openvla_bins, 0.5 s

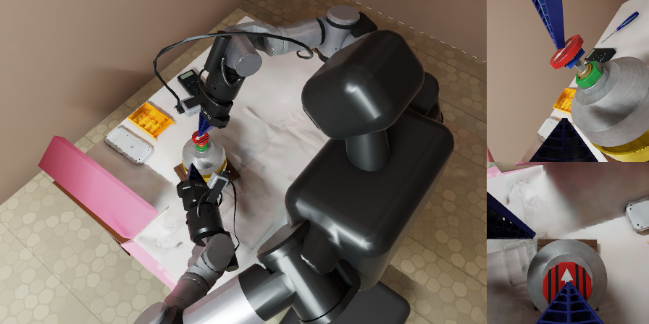R -122 -80 1110, -43 68 59, -57 -71 40, 0. L -144 12 1111, -21 -79 57, 74 25 62, 0. Camera 1153, -1 -50 -86

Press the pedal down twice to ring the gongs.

128 132 136 128 128 128 0 128 128 128 128 128 128 0
